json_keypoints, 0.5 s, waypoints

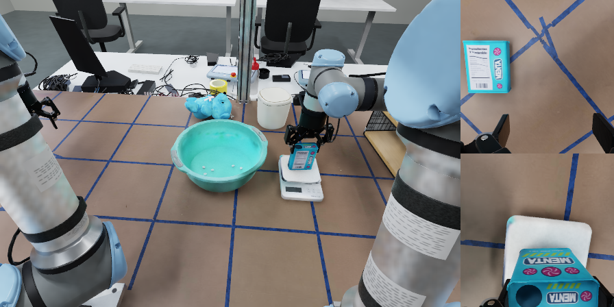R 546 -222 110, 0 -1 -100, 14 -99 1, 81. L 503 633 155, 0 1 -100, 77 -64 0, 87. Camera -111 -18 674, 74 5 -67, 7 -100 1
{"right": {"points": [545.3, -221.7, 229.7, 539.1, -172.4, 109.4, 552.8, -272.5, 110.1]}, "left": {"points": [502.0, 632.2, 274.9, 543.8, 598.4, 154.9, 461.3, 667.3, 154.9]}}

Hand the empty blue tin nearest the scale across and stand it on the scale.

{"right": {"points": [545.7, -222.8, 229.2, 538.6, -168.4, 109.5, 553.5, -275.4, 108.8]}, "left": {"points": [502.1, 632.6, 273.7, 543.8, 598.4, 153.6, 460.9, 667.6, 153.7]}}
